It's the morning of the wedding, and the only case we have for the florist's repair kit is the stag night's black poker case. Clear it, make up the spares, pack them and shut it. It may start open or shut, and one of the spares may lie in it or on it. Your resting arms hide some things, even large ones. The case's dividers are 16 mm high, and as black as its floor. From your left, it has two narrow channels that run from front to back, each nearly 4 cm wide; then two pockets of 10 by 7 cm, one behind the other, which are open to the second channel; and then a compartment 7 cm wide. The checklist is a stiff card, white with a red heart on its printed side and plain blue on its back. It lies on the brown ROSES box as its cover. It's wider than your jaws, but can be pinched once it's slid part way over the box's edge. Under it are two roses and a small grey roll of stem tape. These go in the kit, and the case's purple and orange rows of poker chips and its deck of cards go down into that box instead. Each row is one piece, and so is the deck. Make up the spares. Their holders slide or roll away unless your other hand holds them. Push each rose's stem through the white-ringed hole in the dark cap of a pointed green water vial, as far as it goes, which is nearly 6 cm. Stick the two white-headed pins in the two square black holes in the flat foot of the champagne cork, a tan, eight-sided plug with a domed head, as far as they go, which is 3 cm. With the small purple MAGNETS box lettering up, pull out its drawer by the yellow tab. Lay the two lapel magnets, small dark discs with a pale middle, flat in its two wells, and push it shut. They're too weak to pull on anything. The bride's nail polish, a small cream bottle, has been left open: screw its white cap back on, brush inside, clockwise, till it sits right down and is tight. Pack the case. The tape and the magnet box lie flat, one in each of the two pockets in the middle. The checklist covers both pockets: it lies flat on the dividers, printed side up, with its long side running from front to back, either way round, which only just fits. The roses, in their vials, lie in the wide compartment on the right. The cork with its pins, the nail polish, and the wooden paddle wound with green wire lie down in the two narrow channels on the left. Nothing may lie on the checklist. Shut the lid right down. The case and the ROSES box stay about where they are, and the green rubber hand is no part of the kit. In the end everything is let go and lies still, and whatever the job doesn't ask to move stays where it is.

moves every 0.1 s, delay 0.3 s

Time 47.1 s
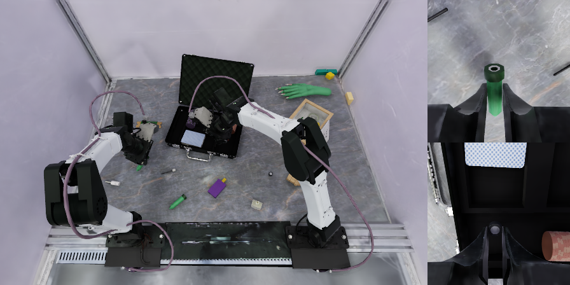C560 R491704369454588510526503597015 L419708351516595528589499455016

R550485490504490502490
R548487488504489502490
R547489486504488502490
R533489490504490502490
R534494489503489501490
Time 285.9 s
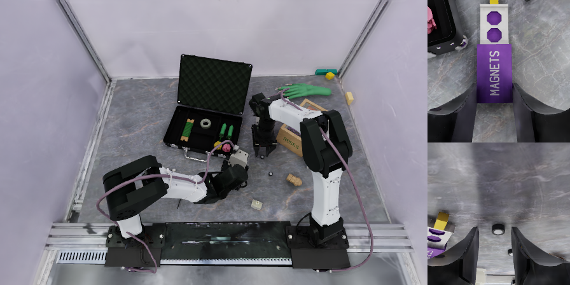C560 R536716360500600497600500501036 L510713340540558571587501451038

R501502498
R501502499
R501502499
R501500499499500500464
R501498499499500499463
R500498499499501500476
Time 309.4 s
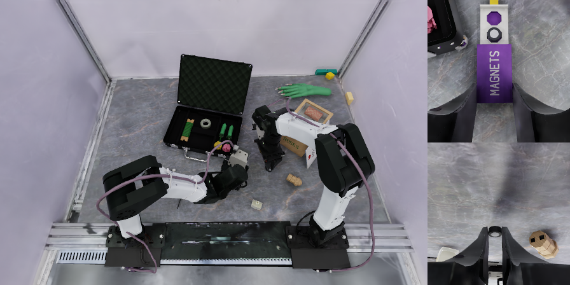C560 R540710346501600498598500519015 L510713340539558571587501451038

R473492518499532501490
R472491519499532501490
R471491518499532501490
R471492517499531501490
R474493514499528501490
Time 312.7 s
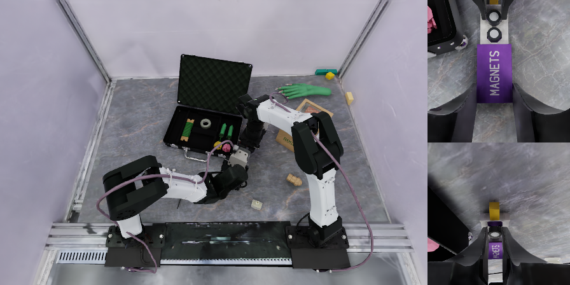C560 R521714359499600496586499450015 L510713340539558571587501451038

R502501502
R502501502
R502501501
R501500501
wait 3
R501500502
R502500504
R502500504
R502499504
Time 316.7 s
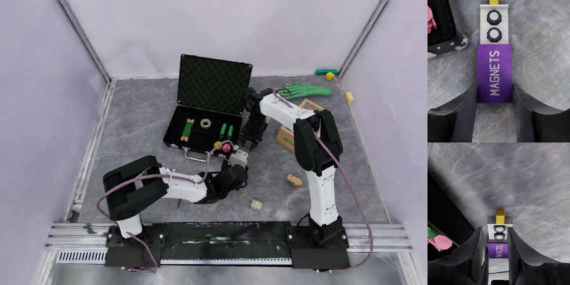C560 R523712365498600497587501450027 L510713340539558571587501451038

R501511494
R501512493
R501511492497499500500
R501510492496499499500
R501508492496499500500
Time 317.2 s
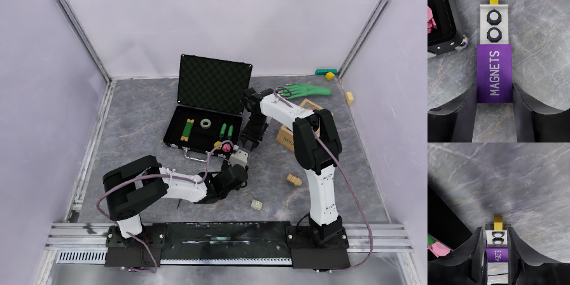C560 R523713366497600498587501450027 L510713340539558571587501451038

R501507492497500500500
R501504493
R501503493
R501503493
R500501495
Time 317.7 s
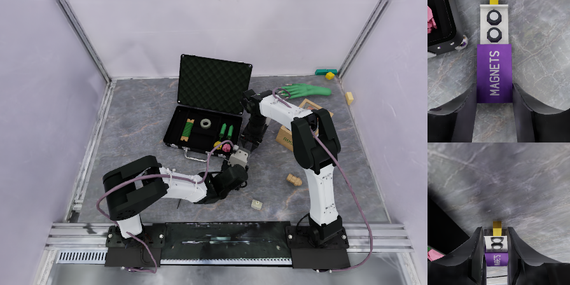C560 R524715365498600497587500451027 L510713340539558571587501451038

R499500497
R499499499
hold
R500498501
R500498501
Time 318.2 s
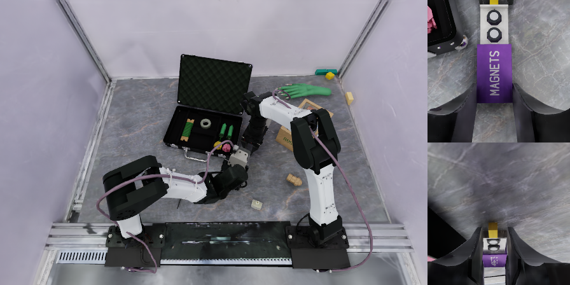C560 R524716363498600494587499450027 L510713340539558571587501451038

R500498500
R500498500
R500498500
R500497501
R499497501
R499497501
R499497502
R500497502
R500498502
R499498502
R499498502
R499498501
R500498502500500500473
R500498501500500500473
R500498502501500500484
R500498501500500500491
R500498501500500500491
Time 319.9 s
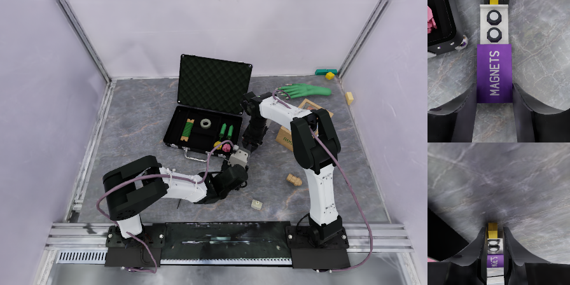C560 R524716364497600494587500450010 L510713340540558571587500451038

R500498501500500500491
R500498501
R500498501
R498498498
R496498494
R491498487
R489498481
R490498481
R488499477
R488500477
R488501476
R490501479
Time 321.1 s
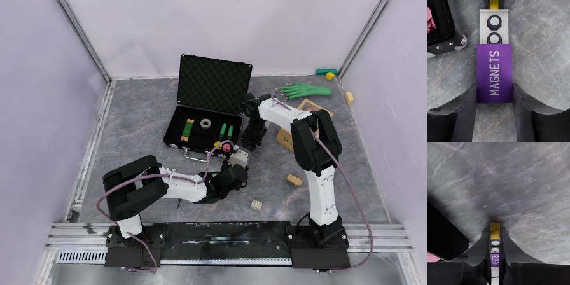C560 R522716362498600497587500451010 L510713340540558571587500451038

R491501481
R491501482
R491501480
R491501481
R491501481
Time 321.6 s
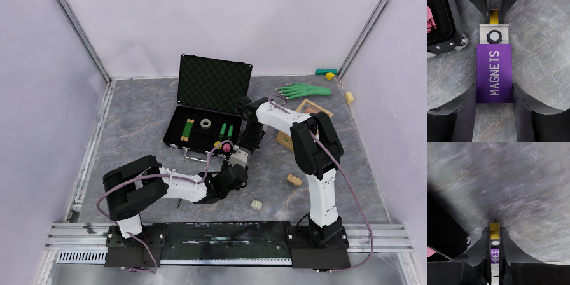C560 R520715358499600497587500451010 L510713340540558571587500451038

R492501482
R493501484
R493501486
R495501488
R495501488
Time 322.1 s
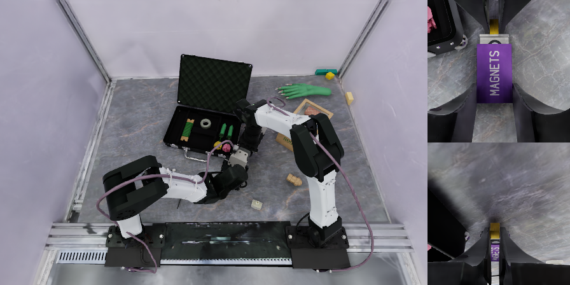C560 R519715355499600497587500451010 L510713340540558571587500451038

R495501488
R495501488
R495501489
R497501492
R498501495
R499501496
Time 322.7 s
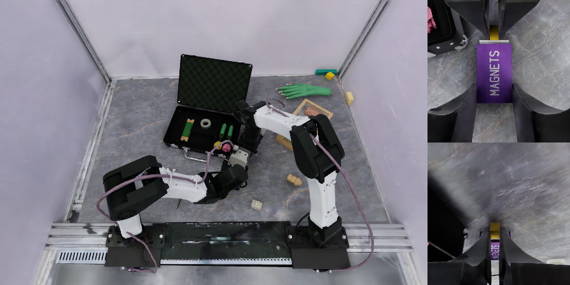C560 R518715354499600497587500451010 L510713340540558571587500451038

R499501496
R499501496
R501501499
R502501502
R502501502499500500517
R502501502499500500517
R502501502499500500516
R505502504
R505502504
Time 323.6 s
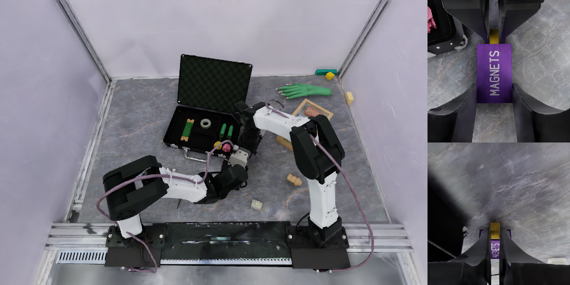C560 R517715353497600496587500450024 L510713340540558571587500451038

R505502504
R505502503
R505498505
R505494506
R509483513
R512475521
R514474525
R515479523
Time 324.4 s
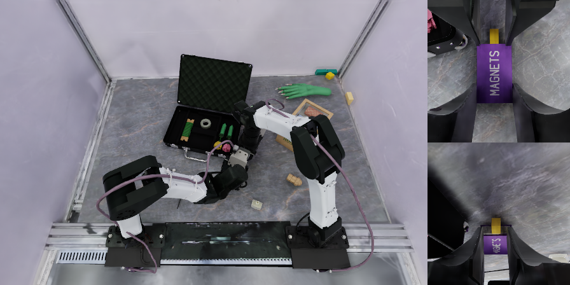C560 R517713353497600494587500450026 L510713340540558571587500451038

R513492511499498498500 L500495501
R509503503498498497500 L500490501
R506509501498498497500 L497475498
R504510502499498497500 L495461495
R503510504499498498500 L492449491
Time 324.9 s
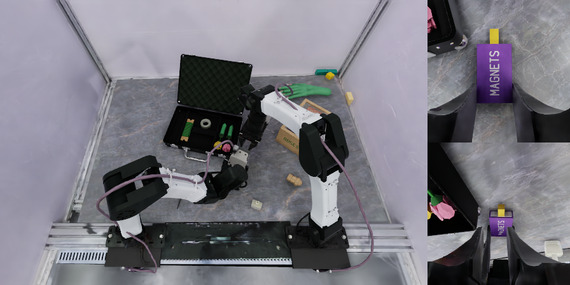C560 R520702360495600497586502449026 L510713340540558571587500451038

R502510505 L494438491503500495490
R502510506 L501432494505500490490
R502507505 L500434504505504487490
R502503505 L496441512505509487490
R501500505 L492454522505516487490
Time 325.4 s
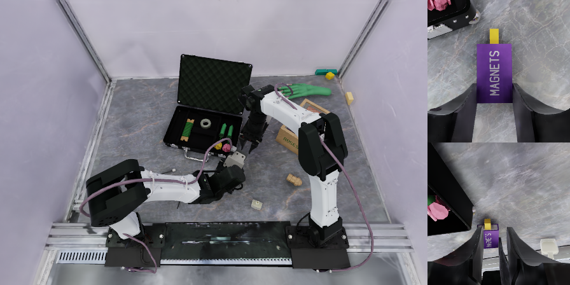C560 R521704359497600494587500450026 L501706334535567566585508448038

R500499505 L486465530505521488490
R500500504 L486472532505525489490
R500500502 L494469533506529487490
L500463533508532484490
L501460534510534483490
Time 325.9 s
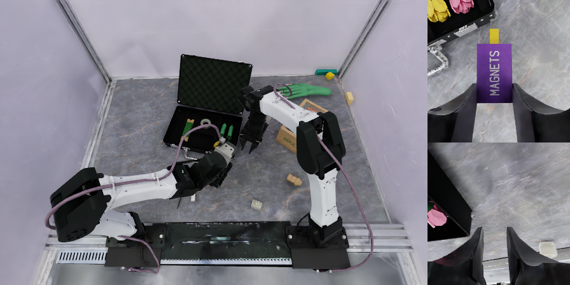C560 R521705360497600494587499451026 L490701338544571555576503435038

L500460533511535484490
L499461533512536485490
L499461534512536486490
L499461538512536486490
L496463537512536487490
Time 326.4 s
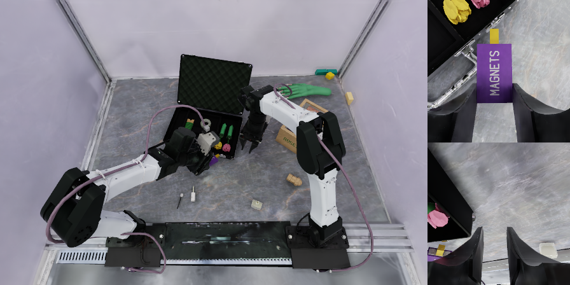C560 R521705360498600495587500451026 L479701347562570534553494416038

L493465535512536488490
L489469532511536488490
L486471529509536489490
L484474527508535489490
L483475523507533490490
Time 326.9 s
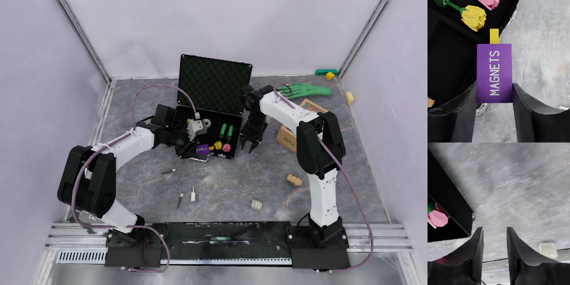C560 R521705360498600495587500451026 L472698359575566509519491402038

L490476512506525490490
L499481510505519491490
L507484509504513491490
L510486517504510491490
L511488520505507492490
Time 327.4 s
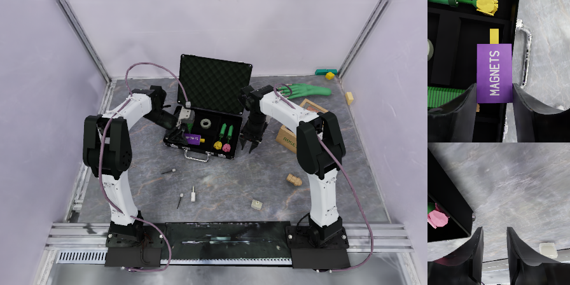C560 R521705360498600495587500451026 L463698369576563484485493401038

L512488517504504493490
L512485515504501493490
L513484514504500493490
L515484515505499493490
L516486516505499493490
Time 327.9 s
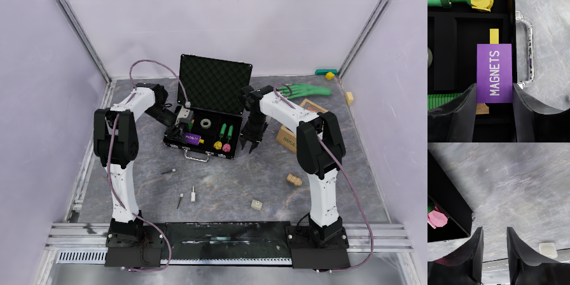C560 R522705360498600494587499451026 L464701373575561476475492404038

L516486517504498493490
L515485518505498493490
L513483517505498493490
L512481515506498493490
L512480515506497493490
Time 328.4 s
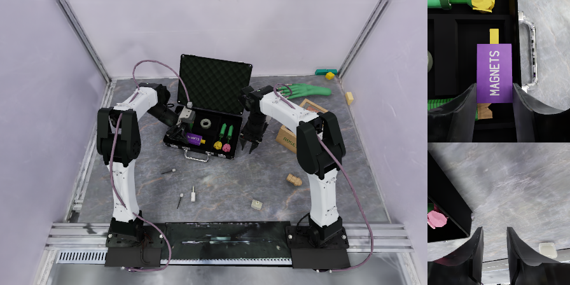C560 R522705360498600494587499451026 L465703373575561474473492404038

L511481515506497493490
L511481515506497493490
L510481514505498494490
L508484511504498496490
L505489506502499497490
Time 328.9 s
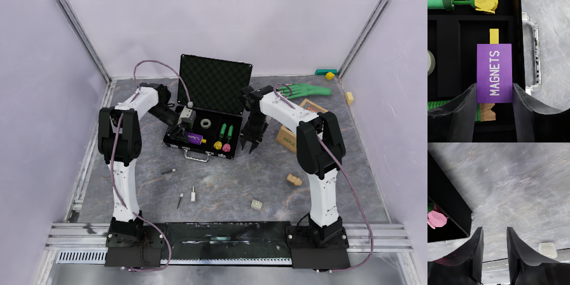C560 R522705360498600494587499451026 L466702375576560475474493404038

L501495500
L499497499
L498498499
L498499499
L498499499
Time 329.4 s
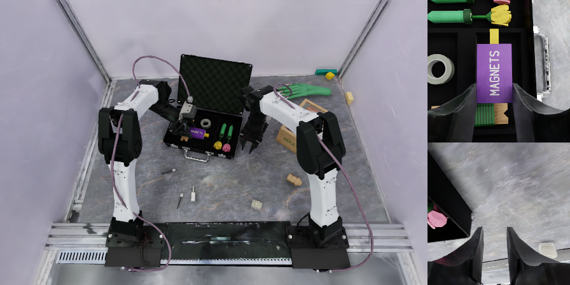C560 R522705360498600494587499451026 L469699378579557478475498403038

L498499499
L498499499
L498499499
L498499499
L499499499
L499499499
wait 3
R504486498501496501526 L501500497501499501490
R508472496502493502526 L504501495
R512459494503489503519 L503507495
R515448492503487504500 L503516496
R515443491504485504500 L503524498
R510454493503487503500 L503524498
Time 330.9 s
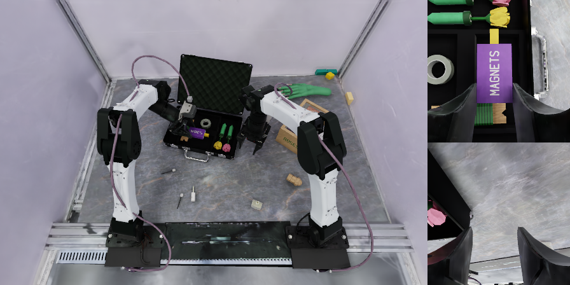C560 R523702359497600495589500454052 L469697377579557479476499403038

R511457491502486503500 L503527499
R513457489501485503500 L503531499
R515454489501484504500 L503536498
R520450486503480505500 L503536498
R523450483505476506500 L503536498
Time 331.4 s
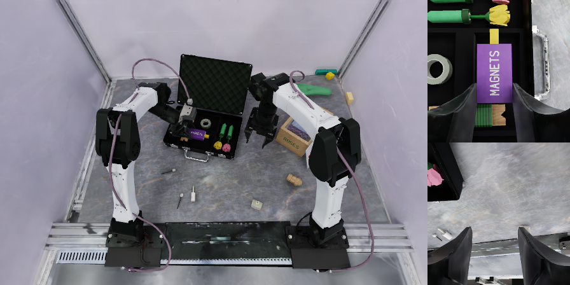C560 R528686357495600499594505467052 L469700377579557481476500403038

R518462484504480504500 L503532497497500502490
R518467483505478504500 L502531496496500502490
R519470484506475505500 L502529495495500502490
R523476482507472505500 L502527495495500502490
R526481480508470505500 L502527494495500502490
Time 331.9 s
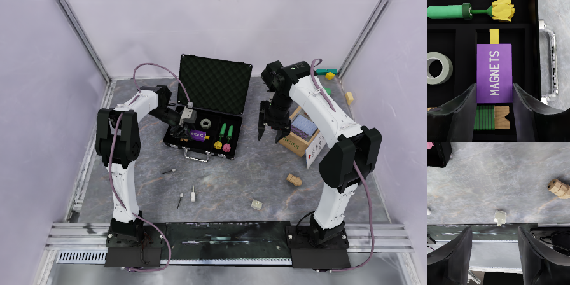C560 R536672353491600502599509487052 L469703377580558482476503403038

R526490478508469504500 L502527494495500502490
R523497480508468504500 L501524494495501502490
R521508484509468504500 L500516497497501502490
R519515489511468504500 L499505500
R517523491513468504500 L499498502
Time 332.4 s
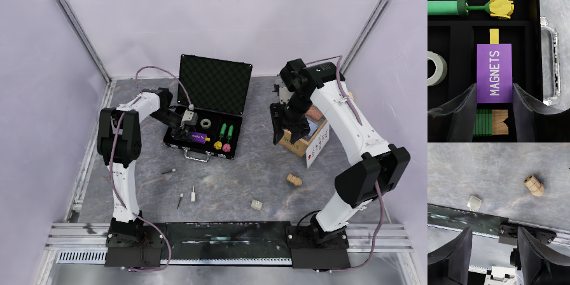C560 R547665345486599506597513518052 L470709376579557480476499403038

R515527495515468504500 L499497502
R511533499515471504500 L499497502
R508537503514474503500 L499497502
R504537507513477503500 L499497502
R503538509513479503500 L499497502
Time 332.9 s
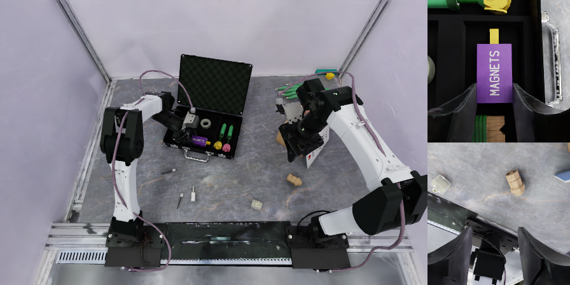C560 R556675335481598509586512550052 L470711375579557479476497403038

R502536510513481503500 L499497502
R501533510512484503500 L499497502
R499527512511486503500 L499497502
R497519513509489504500 L499497502
R496515513508490504500 L499497502
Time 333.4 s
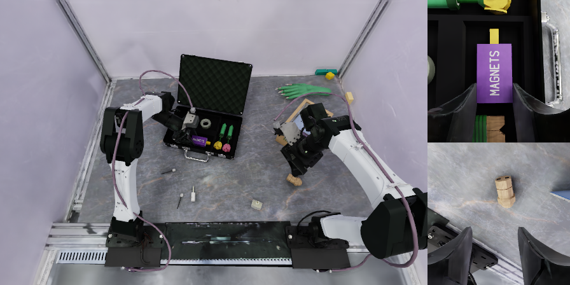C560 R560691332479597513573507568052 L470711375579557479476497403038

R496512511508491504500 L499497501
R496511508507492503500 L499497501
R496510507506493503500 L499497501
R496508508505494503500 L500497501
R496508508504495503500 L500497501
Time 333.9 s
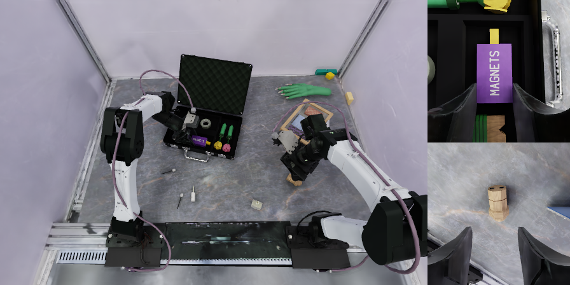C560 R562698332477596517566503575052 L470711375578559479476497403038

R496508506504495503500 L500497501
R496509505503495503500 L500497501
R496506505503496503500 L500497501
R495502507503496503500 L501498501
R494500507503497503500 L501498500
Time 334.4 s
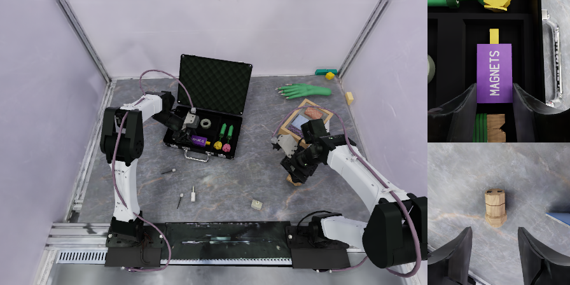C560 R562702332477596518563500578052 L469711375578559479475497403038

R494499506502497503500 L501498500
R494500505502498503500 L501498500
R494500505501498503500 L501498500
R495500504501498503500 L501498500
R496500503 L501498500
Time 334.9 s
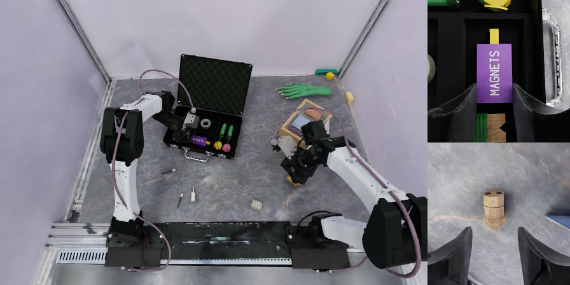C560 R562702333476595519561499579052 L469711376578559479475497403038

R498500502 L501498500
L502499499
hold
hold
hold
